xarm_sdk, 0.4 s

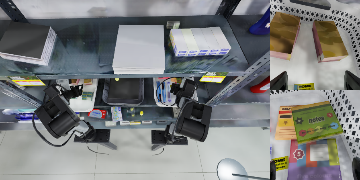R 323 -331 430, 75 -18 -64, -21 -98 3, 94. L 298 365 456, 84 -13 -53, 0 -97 24, 68. Camera -125 -44 1241, 46 3 -89, 3 -100 -2
right.set_servo_cartesian([323.4, -331.1, 429.9, 177.6, -50.4, -10.5])
right.set_gripper_position(814)
left.set_servo_cartesian([297.9, 365.3, 455.7, 156.0, -54.2, 20.1])
left.set_gripper_position(591)

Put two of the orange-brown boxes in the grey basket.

right.set_servo_cartesian([328.2, -332.7, 444.1, 180.1, -53.2, -12.6])
right.set_gripper_position(818)
left.set_servo_cartesian([324.2, 337.5, 452.9, 170.3, -52.9, 5.9])
left.set_gripper_position(593)
